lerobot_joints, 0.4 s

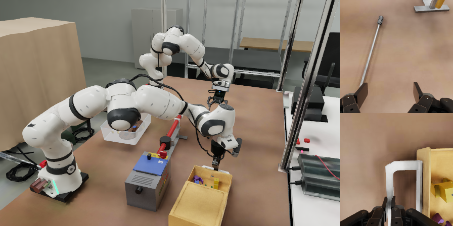R joints 8 58 29 -71 -28 121 43, 648 -182 44, 0 0 -100, -4 -100 0, 11. L joints -54 44 57 -119 -79 102 143, 520 390 75, -11 -59 -80, -99 10 6, 79. Camera 767 -1175 890, -31 83 -47, 94 35 0
{"right_j1.pos": 8.3, "right_j2.pos": 58.0, "right_j3.pos": 29.1, "right_j4.pos": -71.2, "right_j5.pos": -28.3, "right_j6.pos": 121.2, "right_j7.pos": 42.9, "right_grip.pos": 13, "left_j1.pos": -54.4, "left_j2.pos": 43.7, "left_j3.pos": 57.4, "left_j4.pos": -118.7, "left_j5.pos": -78.5, "left_j6.pos": 102.2, "left_j7.pos": 142.6, "left_grip.pos": 88}

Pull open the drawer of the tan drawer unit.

{"right_j1.pos": 14.7, "right_j2.pos": 64.6, "right_j3.pos": 28.6, "right_j4.pos": -58.3, "right_j5.pos": -28.2, "right_j6.pos": 115.9, "right_j7.pos": 43.8, "right_grip.pos": 0, "left_j1.pos": -54.8, "left_j2.pos": 39.7, "left_j3.pos": 54.1, "left_j4.pos": -126.4, "left_j5.pos": -85.0, "left_j6.pos": 99.4, "left_j7.pos": 144.4, "left_grip.pos": 88}
